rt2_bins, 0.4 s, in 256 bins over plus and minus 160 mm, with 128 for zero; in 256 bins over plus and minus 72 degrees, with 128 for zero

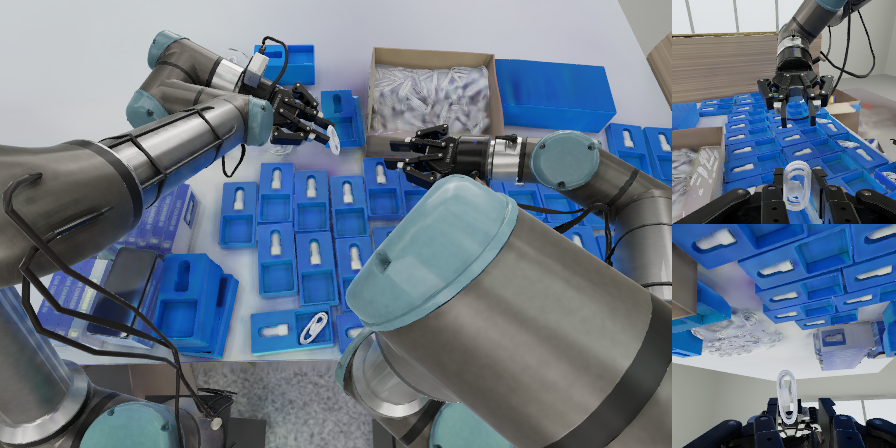R 473 -158 231, 29 90 -33, -95 32 4, 37. L 523 -31 234, -27 -89 -36, -95 31 -3, 27. Camera 24 -38 849, 44 -2 -90, -1 -100 1

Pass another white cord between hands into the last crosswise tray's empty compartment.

0 129 131 127 128 128 128 149 127 124 127 128 128 128 254
